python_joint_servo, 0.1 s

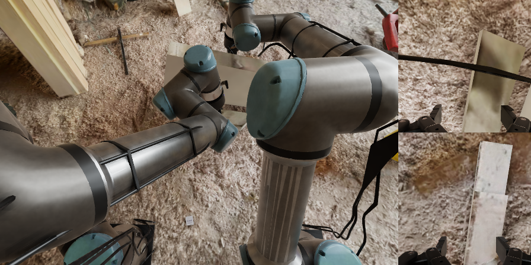R joints 95 -48 75 -117 -90 -84, 719 -76 48, 0 1 -100, -100 1 0, 71. L joints 47 -75 118 -141 -102 47, 444 -30 73, -4 -25 -97, 100 0 -4, 83. Camera 95 31 764, 39 2 -92, 3 -100 -1
right.servo_j([1.661, -0.843, 1.304, -2.035, -1.569, -1.474])
right.gripper.move(0.071)
left.servo_j([0.823, -1.306, 2.055, -2.461, -1.787, 0.813])
left.gripper.move(0.083)

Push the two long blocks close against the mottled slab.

right.servo_j([1.653, -0.802, 1.232, -2.004, -1.569, -1.607])
left.servo_j([0.798, -1.349, 2.116, -2.491, -1.787, 0.656])
left.gripper.move(0.082)
